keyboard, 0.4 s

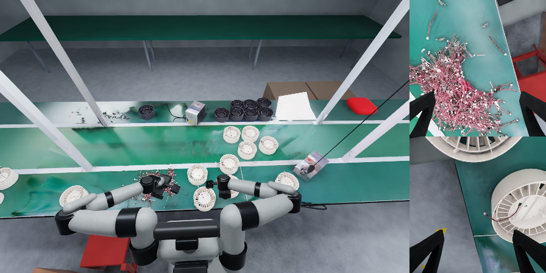R 137 1026 401, 13 99 -8, 10 7 99, 72. L -228 998 401, 3 100 2, -31 3 -95, 89. Camera 1174, 1 78 63, 100 -1 0

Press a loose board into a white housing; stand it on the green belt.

R> d7 f14 w7 k1 e7 l8 x20 L> d31 f25 w14 k3 e14 l3 x14
